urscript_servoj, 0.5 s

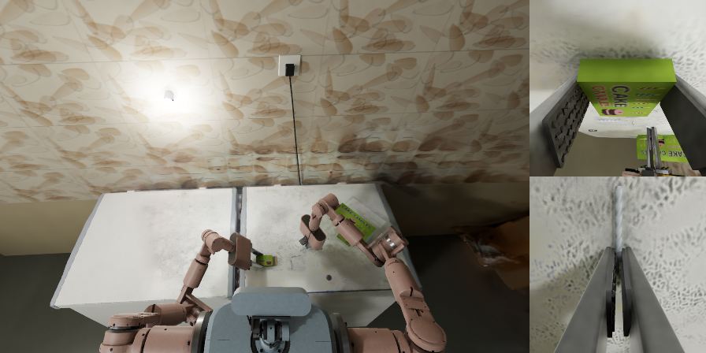R joints -28 82 35 -59 50 98 -81, 506 -197 11, 2 1 -100, 86 50 2, 3. L joints -108 -104 118 -99 -29 96 -133, 424 48 16, 2 -64 -77, 100 4 0, 51. Camera -118 5 1244, 66 1 -75, 1 -100 -1
servoj([-0.4868, 1.4349, 0.6138, -1.0276, 0.8714, 1.7043, -1.4142]) # right
rq_move(245) # right
servoj([-1.8794, -1.8181, 2.0640, -1.7233, -0.5127, 1.6791, -2.3141]) # left
rq_move(96) # left

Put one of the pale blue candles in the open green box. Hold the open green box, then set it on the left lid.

servoj([-0.4591, 1.4324, 0.6241, -1.0765, 0.8873, 1.7675, -1.3570]) # right
rq_move(254) # right
servoj([-1.8813, -1.8222, 2.0626, -1.7773, -0.5165, 1.7141, -2.3550]) # left
rq_move(106) # left
